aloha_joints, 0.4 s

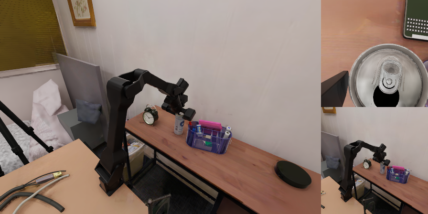R joints -2 106 75 -28 0 0, 460 -16 123, 53 -1 -85, -3 -100 0, 66. Camera -129 -315 549, 69 52 -49, 61 -79 3
[-0.035, 1.849, 1.317, -0.482, -0.004, -0.008, 0.77]

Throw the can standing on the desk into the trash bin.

[-0.036, 1.859, 1.314, -0.465, -0.005, -0.008, 0.64]
